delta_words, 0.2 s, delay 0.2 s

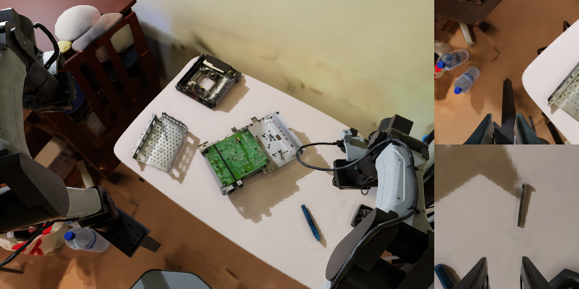R 321 722 235, -7 99 9, 100 7 2, 26. L -356 578 375, -5 98 18, 97 0 25, 18. Camera 789, 0 90 43, 100 0 0

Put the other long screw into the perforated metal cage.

R right 12 down 12 away 26 tipnear 4 cw 6 tipright 3 close 1 L right 0 open 1
